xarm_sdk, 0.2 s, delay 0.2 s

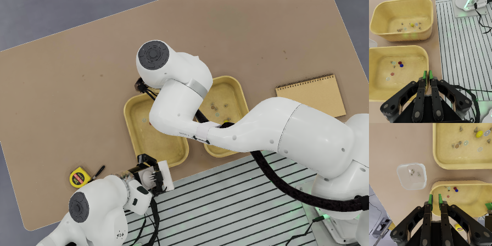R 512 49 110, -2 0 -100, -100 -4 2, 16. L 296 128 63, 8 -58 -81, -99 3 -12, 5. Camera 258 66 1251, 13 -4 -99, -33 -94 0
right.set_servo_cartesian([512.1, 48.7, 110.5, 179.1, 0.3, -87.6])
right.set_gripper_position(164)
left.set_servo_cartesian([296.3, 128.5, 62.6, -171.2, -35.1, -97.0])
left.set_gripper_position(53)

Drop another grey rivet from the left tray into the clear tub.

right.set_servo_cartesian([450.4, 88.4, 76.3, 179.4, -0.2, -90.1])
right.set_gripper_position(172)
left.set_servo_cartesian([296.3, 128.3, 62.7, -171.2, -35.1, -97.0])
left.set_gripper_position(0)
